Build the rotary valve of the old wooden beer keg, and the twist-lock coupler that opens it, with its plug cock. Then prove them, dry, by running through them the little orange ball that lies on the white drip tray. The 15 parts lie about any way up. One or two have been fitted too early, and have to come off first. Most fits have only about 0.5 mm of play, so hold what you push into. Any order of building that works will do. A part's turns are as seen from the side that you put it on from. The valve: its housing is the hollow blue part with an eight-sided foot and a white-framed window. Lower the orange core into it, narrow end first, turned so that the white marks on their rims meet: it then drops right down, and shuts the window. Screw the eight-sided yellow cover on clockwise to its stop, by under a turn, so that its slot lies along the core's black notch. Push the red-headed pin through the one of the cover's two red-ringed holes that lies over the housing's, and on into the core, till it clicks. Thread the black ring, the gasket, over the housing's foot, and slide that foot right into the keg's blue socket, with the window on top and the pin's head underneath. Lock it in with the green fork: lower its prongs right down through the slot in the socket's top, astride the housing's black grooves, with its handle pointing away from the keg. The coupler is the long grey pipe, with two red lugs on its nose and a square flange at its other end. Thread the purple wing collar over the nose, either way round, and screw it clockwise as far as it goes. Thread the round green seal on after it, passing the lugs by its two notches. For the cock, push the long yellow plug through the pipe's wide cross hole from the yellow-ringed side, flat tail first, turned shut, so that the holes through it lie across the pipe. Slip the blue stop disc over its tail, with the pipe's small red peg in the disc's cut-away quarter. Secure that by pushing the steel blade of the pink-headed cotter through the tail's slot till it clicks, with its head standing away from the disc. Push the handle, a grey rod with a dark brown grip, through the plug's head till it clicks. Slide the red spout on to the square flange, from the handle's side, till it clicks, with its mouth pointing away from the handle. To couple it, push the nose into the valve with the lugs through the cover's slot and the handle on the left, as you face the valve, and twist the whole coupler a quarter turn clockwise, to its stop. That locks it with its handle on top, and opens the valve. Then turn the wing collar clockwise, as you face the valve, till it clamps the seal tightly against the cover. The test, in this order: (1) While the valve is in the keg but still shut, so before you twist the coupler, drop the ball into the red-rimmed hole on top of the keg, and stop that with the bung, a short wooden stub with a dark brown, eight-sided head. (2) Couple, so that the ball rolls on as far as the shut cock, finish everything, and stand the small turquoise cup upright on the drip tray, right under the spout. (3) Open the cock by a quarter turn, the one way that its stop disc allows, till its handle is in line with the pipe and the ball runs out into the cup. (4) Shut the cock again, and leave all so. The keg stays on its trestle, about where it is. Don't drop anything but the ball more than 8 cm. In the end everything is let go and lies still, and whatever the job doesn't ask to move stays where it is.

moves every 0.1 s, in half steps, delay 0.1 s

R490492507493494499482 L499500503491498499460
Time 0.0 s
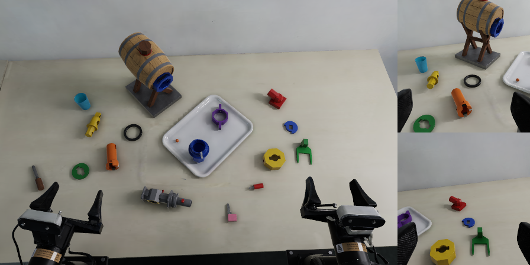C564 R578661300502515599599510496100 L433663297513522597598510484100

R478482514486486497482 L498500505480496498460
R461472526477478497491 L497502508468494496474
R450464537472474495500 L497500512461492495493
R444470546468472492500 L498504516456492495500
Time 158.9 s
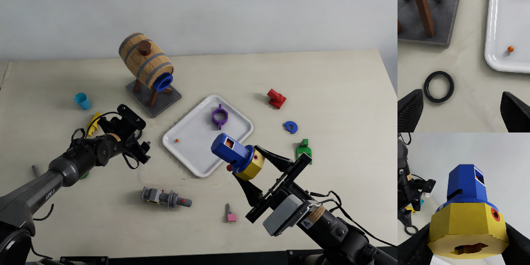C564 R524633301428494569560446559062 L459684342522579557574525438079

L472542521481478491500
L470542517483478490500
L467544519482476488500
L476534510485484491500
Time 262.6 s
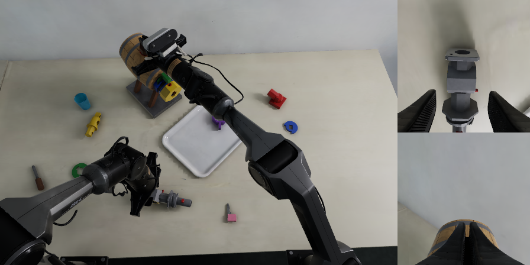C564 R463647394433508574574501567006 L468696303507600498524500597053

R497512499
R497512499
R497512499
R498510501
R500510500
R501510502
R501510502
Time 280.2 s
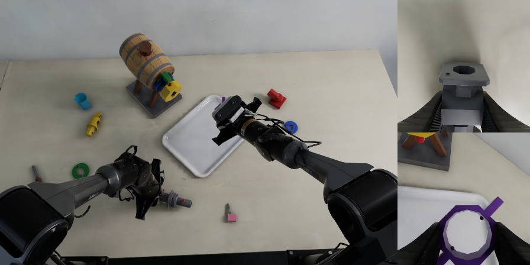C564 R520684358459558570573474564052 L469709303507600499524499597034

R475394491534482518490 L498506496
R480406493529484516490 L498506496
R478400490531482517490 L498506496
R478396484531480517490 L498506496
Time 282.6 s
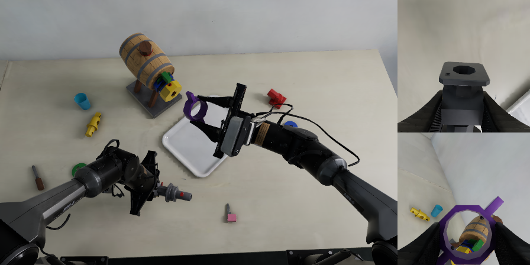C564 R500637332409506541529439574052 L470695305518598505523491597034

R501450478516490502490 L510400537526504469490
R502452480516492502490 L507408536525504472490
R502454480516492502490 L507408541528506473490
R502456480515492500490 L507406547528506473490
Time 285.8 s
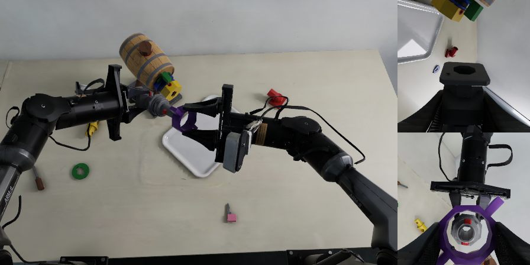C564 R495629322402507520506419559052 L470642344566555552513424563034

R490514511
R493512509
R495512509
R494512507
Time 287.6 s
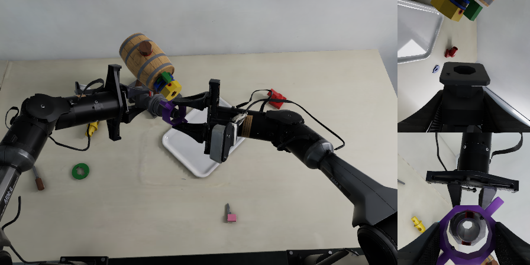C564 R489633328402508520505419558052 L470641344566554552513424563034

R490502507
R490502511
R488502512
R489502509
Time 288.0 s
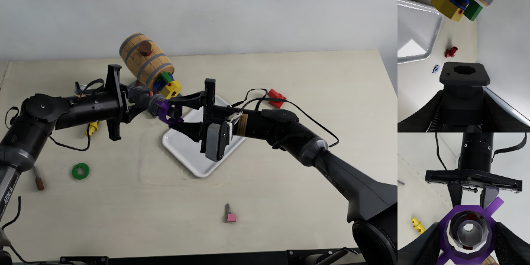C564 R487634329402508519505419558052 L470641344566554552513424563034

R492502506
R496500502
hold
hold
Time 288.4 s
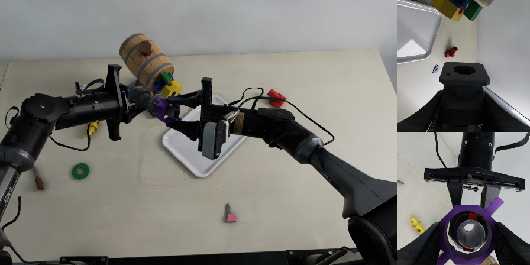C564 R486635330402508519505419558052 L470641344566554552513424563034

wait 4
R500496500
R499494503
R499496503
hold
R496504502
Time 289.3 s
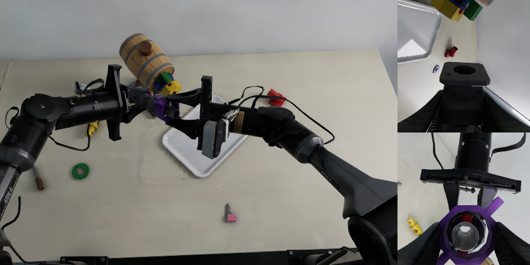C564 R485634330402507519506418557052 L470641344566554552513424563034

R494506502
R493508505
R492508506
R493506505
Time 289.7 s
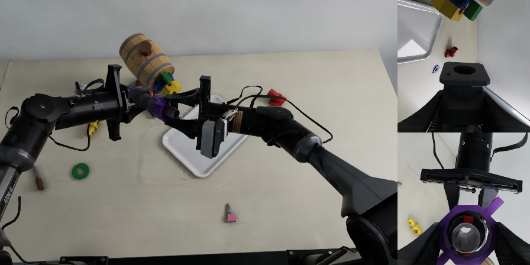C564 R485634330402507519505418558052 L470641344566555552513424563034

R497504503
R500504504
R500504504
R499504503
R499506503
R499506503
R499504503
R499504503
R501504502
R501504502
R501504502
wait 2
R504502500
R508502499499502498490
R503504501
R499506503
R498504501
hold
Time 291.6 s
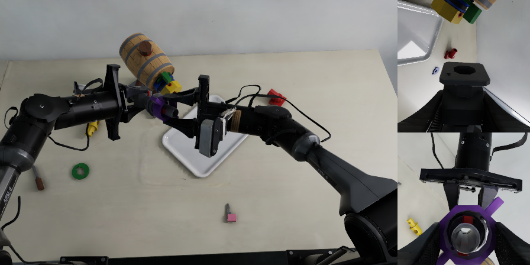C564 R484634331402507519506419558052 L470641344565555552513424563034

hold
R501504502
R501504502
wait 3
R506500498
R510498493
R513496490
R512494488
R509490492
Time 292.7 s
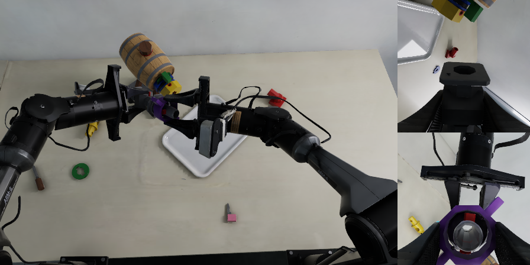C564 R484635331402508520505419559052 L470642344566555551514424564034

R508490494 L495498504
R508490494 L495498504
R508490494 L495498504
R508490494 L495498504
R507492495 L495500504
R505492496 L493500505
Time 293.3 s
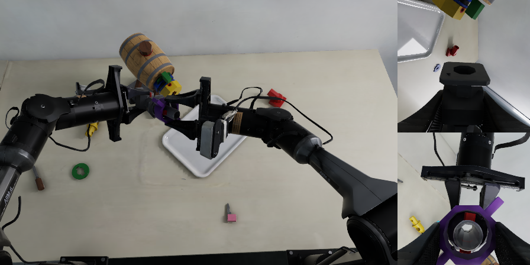C564 R485635330402508520505419559052 L471642343567555551514424564034

R503494497 L495500504
R501494497 L495500504
R498496496 L497500503
R498496496 L497500503
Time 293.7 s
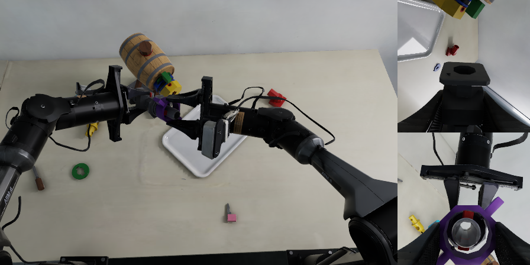C564 R486635330403508521505419558052 L471641343567555551513424564034

R498496496
R498498496
R498498496
R498498496
R498498496
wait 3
R497498497
R496498495498500501490
R496498495
R497500497
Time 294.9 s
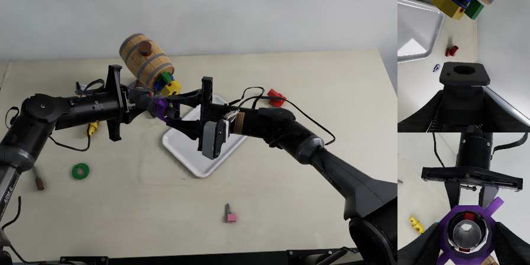C564 R486634330402508520505419558052 L471641343566555551514424564034

hold
hold
hold
hold
hold
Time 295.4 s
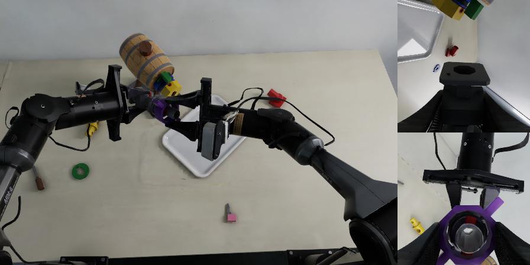C564 R485634329402508519505419559052 L471641343566555551514424564034

hold
R502502504
R501502506
R499502507
R497504508
R495504509
R493504509
R492506512
R492506512
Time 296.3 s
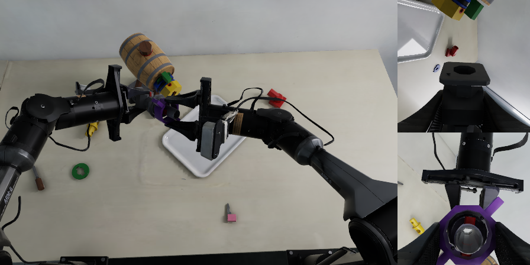C564 R485634329402508520506420559052 L471641343566555551514424564034

R493506509
R495504509
R494504507
R496504506
R496504506
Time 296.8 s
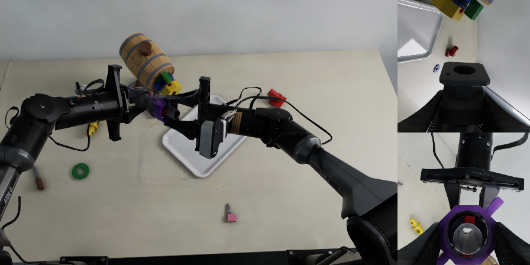C564 R484634330402508520506420560052 L470641343566555551514424564034

R498504505
R498502505
hold
hold
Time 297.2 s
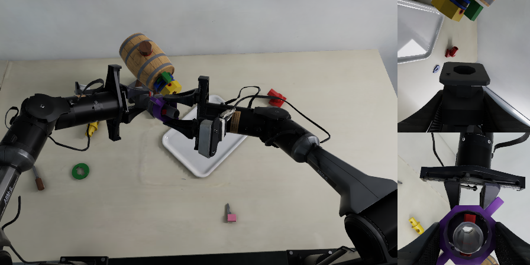C564 R484635331402508520506420559052 L470641344566555551514424563033

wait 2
R496502502
R493504505
R490504507
R489506509
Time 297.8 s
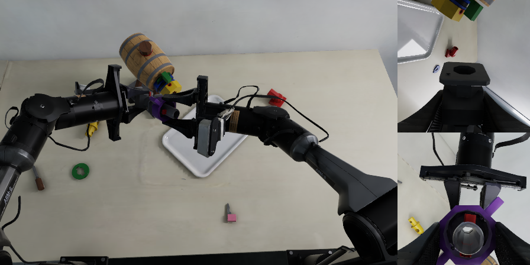C564 R483635331402508520505419559052 L470641344566555551514424563033

R492504506
R495502504
hold
hold
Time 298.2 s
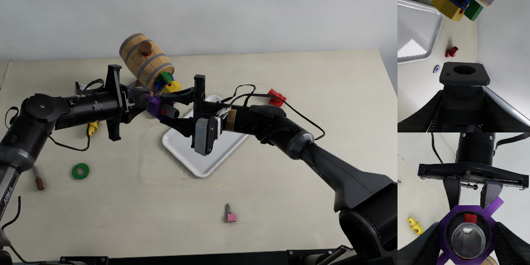C564 R482636332402508520505419559052 L470641344566555551514424563033

hold
R500500500489506509490
R501500502477510518490
R501502502469514524490
R501500502466516528490
R502500499466516528490
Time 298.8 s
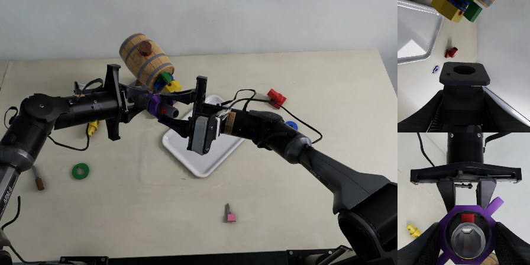C564 R481636333403501525516427567052 L470641344566555552513424563033

R504500500466516528490
R504500498466514528490 L504500498
R504500498466514528490
R504500498466514528490
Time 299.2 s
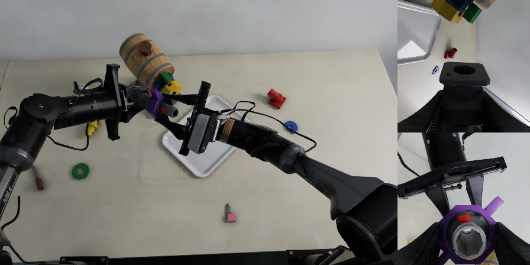C564 R481636333406493533531443576052 L470641344566555552513424563033

R504498498466516528490
R506498498466516528490
R506498498464516528490
R506498498464514528490
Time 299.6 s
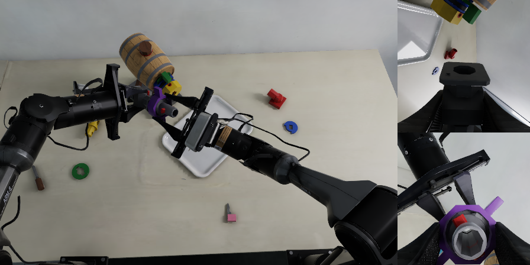C564 R481636333412486545547466581052 L469641344565555552513424563033

R506498498467514530490
R506498498467514530490
R506498499467516530490
R506498499466516528490
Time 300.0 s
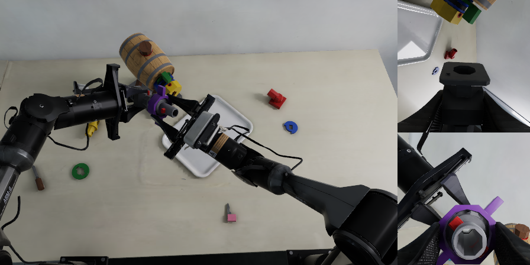C564 R480635333419483556558489581052 L469641344565555552513424563033

R506498499466516528490
R506498499466514528490
R506500499466514528490
R506500499466514528490
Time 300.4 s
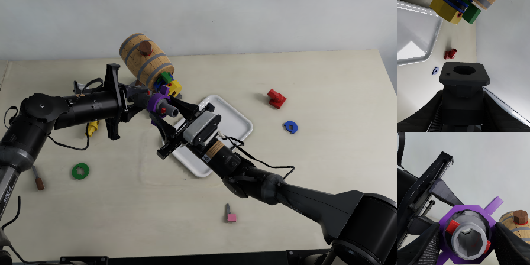C564 R480635334427483566565511575052 L470641344565555553513423563033

R504498500466516528490
R503498501466516528490
R503498501466516528490
R502498499465514526490
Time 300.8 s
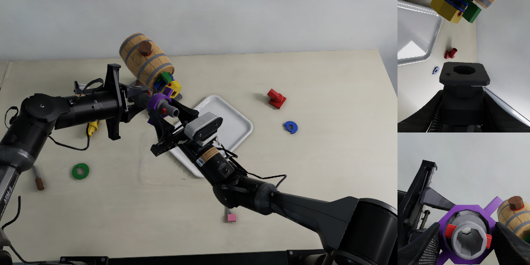C564 R481635334436485575568535565052 L470641344566555552514423563033

R502500499465514526490
R503498501465514526490
R503498501468514527490
R503498501479510518490
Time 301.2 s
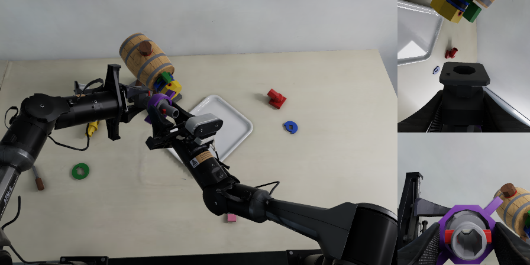C564 R481635334446493584565559547052 L470641344566555552514423563033

R503498501491504508490
hold
hold
hold
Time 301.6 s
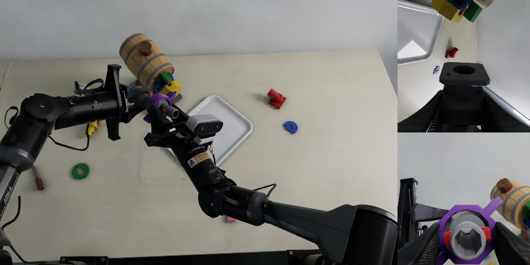C564 R481635334449495586563565541052 L470641344566555552514424563033

hold
hold
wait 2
R501498502500500500515
R501498502500500500515
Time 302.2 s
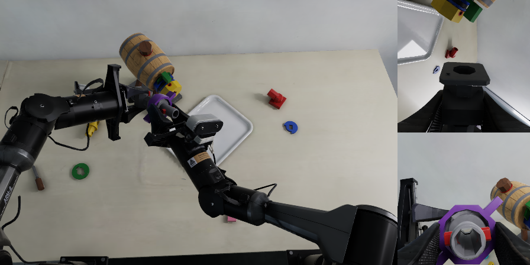C564 R481635334449496586563566541053 L470641344566555552514424563033

R503498501500502500510
hold
R502496499 L496502502
R499496498
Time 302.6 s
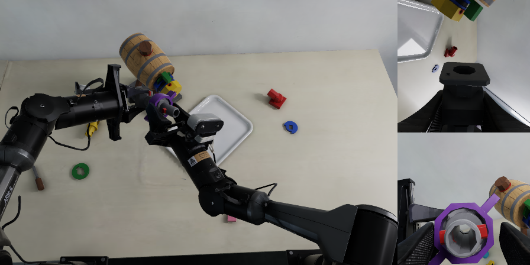C564 R481635334449497586563567540065 L470641344566554552512424564033

R506496484504498498500
R513498470
R530502448505496496500
R541504434504496494500
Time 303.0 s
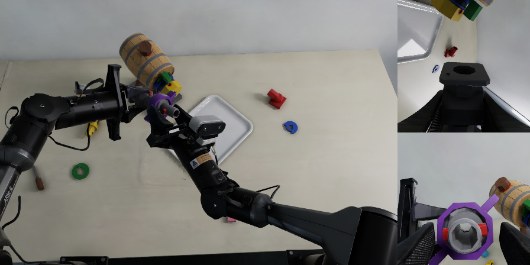C564 R482635332448496586563566541065 L470641344566554552513424563033

R539506448507490482500
R533506470511484471500
R519508488509486476500 L494506496506502508490
R506510493506490484500 L490512491510506518490
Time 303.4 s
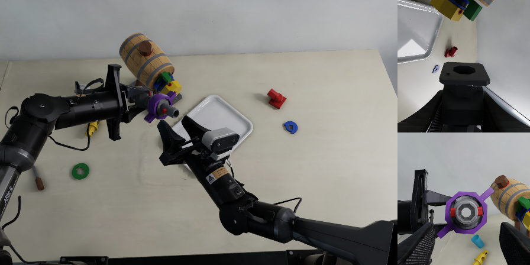C564 R488634324443497582565559547065 L470641344566554552514424563033

R499510494503494492500 L482518488516510528490
R501510497 L475520487522512536490
R501510497 L473522488526512539490
R502508499 L471520489526512541490
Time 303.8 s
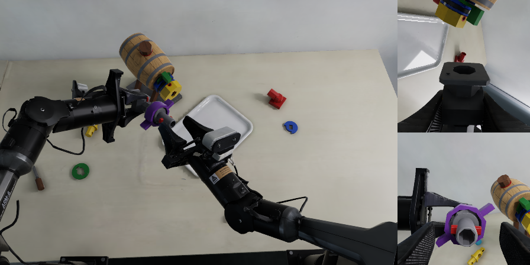C564 R488635324441497581566555551065 L468643342561559552529422555033

R501506497 L470520491526512541490
R502504499 L469518494526514541490
R508506499503494488500 L468514496526514541490
R514510498508490477500 L468514496527514543490
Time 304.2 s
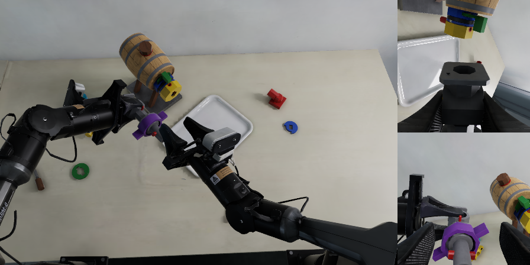C564 R489636323440498580567554551065 L463646340553564555550424541033

R517512499510488472500 L467510499529512542490
R515514500511488471500 L467510499529512542490
R514516503511490471493 L467506504529514542490
R513516505511492471493 L469504505528514540490
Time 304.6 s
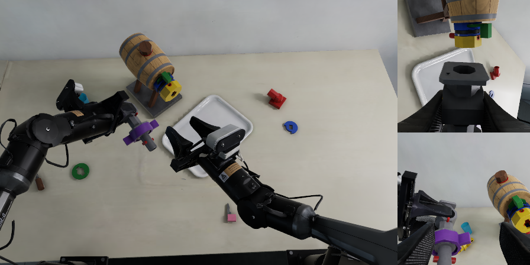C564 R492638324435504576570542557064 L459648339543567560569433526033

R510516509510492472500 L470502506528514540490
R510516513510492472500 L470500506529514542490
R507516517510494472500 L471498508531514541490
R506514519511494471500 L474494509531514541490
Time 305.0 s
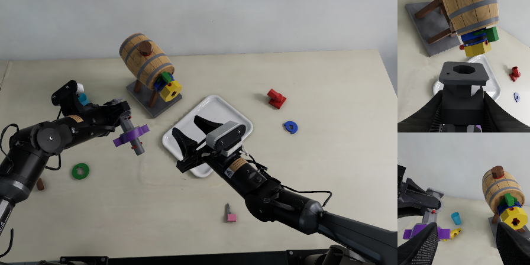C564 R494641325433511574573529562059 L455649339534567566584447510033

R502504514509496481500 L477492512530516539490
R498498510505498491500 L478488514530516539490
R496494506 L480486515533516540490
R495494504 L485484515533516540490
